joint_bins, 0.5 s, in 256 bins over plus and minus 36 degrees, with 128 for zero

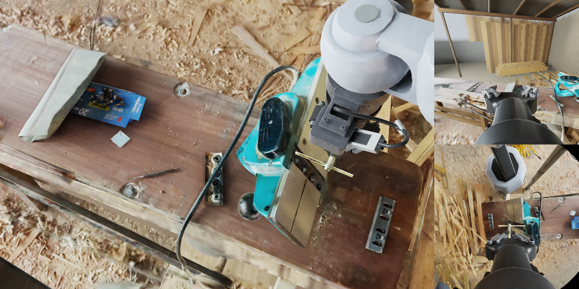R joints -109 -45 78 104 17 11 -79, 441 -239 225, 4 -8 -100, 53 85 -4, 9. L joints 100 -62 -73 -136 -41 33 21, 420 330 258, 93 -26 -25, -26 -96 0, 90. Camera 121 -26 941, 44 -4 -90, -10 -100 0

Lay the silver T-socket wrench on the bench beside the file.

107 69 157 86 153 138 129 0 128 128 128 128 128 128 128 255
